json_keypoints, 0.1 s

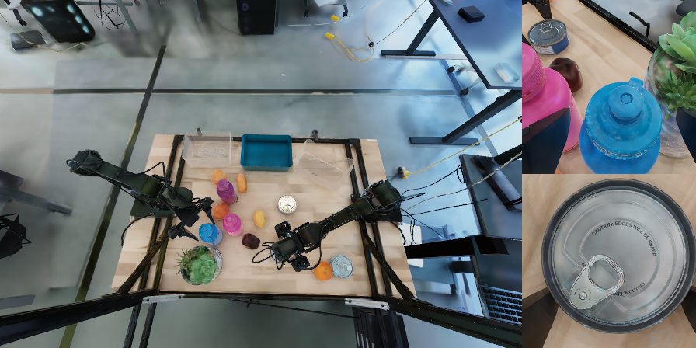R -184 -85 26, -10 21 -97, 90 44 0, 80. L -137 228 169, -52 -57 -64, -74 67 0, 73. Camera -256 21 933, 42 1 -91, 2 -100 0
{"right": {"points": [-171.7, -110.4, 142.9, -229.0, -106.8, 26.3, -139.4, -62.9, 26.4]}, "left": {"points": [-74.8, 296.3, 245.3, -171.3, 259.3, 168.7, -102.5, 196.9, 168.4]}}

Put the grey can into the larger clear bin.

{"right": {"points": [-175.0, -103.2, 143.3, -232.9, -100.2, 27.0, -143.4, -56.0, 26.4]}, "left": {"points": [-77.6, 291.7, 238.6, -174.9, 253.5, 163.9, -107.1, 191.4, 163.8]}}
